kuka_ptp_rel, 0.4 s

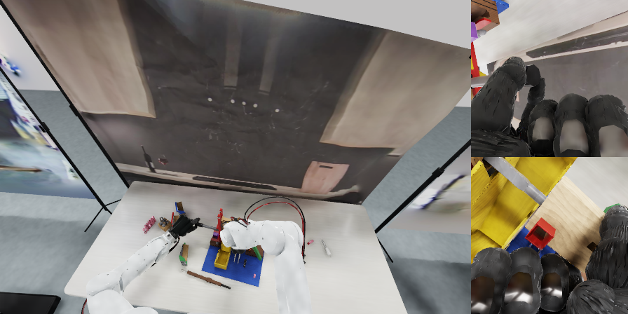R joints 21 -97 -59 -86 -118 -30 -36, 488 -59 135, 87 -27 -42, 41 -8 91, 46, tips -13 -111 187, -15 -174 186, -4 -125 121, 9 -127 110, 20 -126 101. L joints 48 -40 -10 -67 39 -9 51, 539 190 135, 24 -76 -60, 82 -17 55, 17, tips 6 125 183, 0 162 182, 1 125 124, 13 124 111, 23 124 101. Camera -57 -39 1274, 71 3 -71, 5 -100 1

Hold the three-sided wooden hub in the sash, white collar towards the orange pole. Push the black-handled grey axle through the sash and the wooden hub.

R: GRIP(0.0)
L: PTP_REL {A1 0.24, A2 -0.20, A3 0.01, A4 -1.56, A5 -0.03, A6 1.51, A7 -0.88}
L: GRIP(0.0)
